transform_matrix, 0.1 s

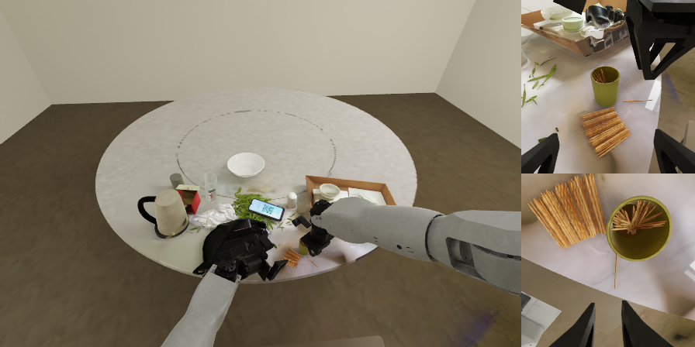R 681 -133 83, 3 2 -100, 62 -78 0, 21. L 662 -4 95, 53 -79 -31, -83 -56 0, 76. Base. Camera 154 60 877, 77 -1 -64, -1 -100 0
right matrix: 0.782 0.622 0.033 0.681 0.622 -0.783 0.023 -0.133 0.040 0.003 -0.999 0.083; gripper: 0.021
left matrix: 0.174 -0.831 0.528 0.662 -0.262 -0.556 -0.789 -0.004 0.949 -0.001 -0.314 0.095; gripper: 0.076
base: 0.000 0.000 0.000

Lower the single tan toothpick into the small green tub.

right matrix: 0.782 0.622 0.032 0.680 0.622 -0.783 0.025 -0.133 0.040 0.001 -0.999 0.083; gripper: 0.024
left matrix: 0.174 -0.831 0.528 0.662 -0.262 -0.556 -0.789 -0.005 0.949 -0.001 -0.314 0.095
